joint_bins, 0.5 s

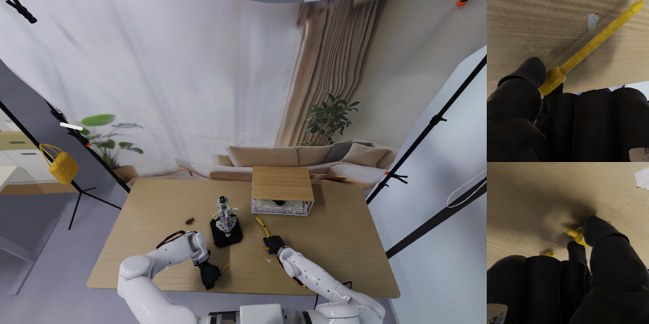R joints -78 -46 38 -98 -48 16 8, 420 -121 12, 0 49 -87, -100 0 0, 13, tips 7 -133 204, 13 -148 193, -20 -127 106, -7 -125 94, 13 -116 90. L joints 24 -43 18 -83 142 -18 80, 267 192 22, 6 8 -100, -78 -62 -10, 12, tips -9 142 203, 6 156 194, -19 130 105, -5 128 94, 12 123 87. Camera -52 61 1270, 67 -4 -74, -5 -100 1

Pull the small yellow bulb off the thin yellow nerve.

128 128 128 128 128 128 128 8 128 128 128 128 128 128 128 128 128 128 128 128 128 128 128 120 121 148 134 115 137 119 9 128 128 128 128 128 128 128 128 128 128 128 128 128 128 128
